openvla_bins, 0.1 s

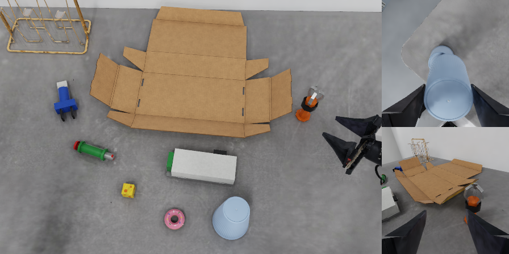R 321 3 818, -73 -46 51, 67 -60 43, 56. L -515 112 658, -13 35 93, 73 -60 33, 63. Camera 853, 1 -45 -89

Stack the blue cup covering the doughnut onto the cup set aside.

130 126 134 128 128 120 150 123 130 132 128 126 124 152
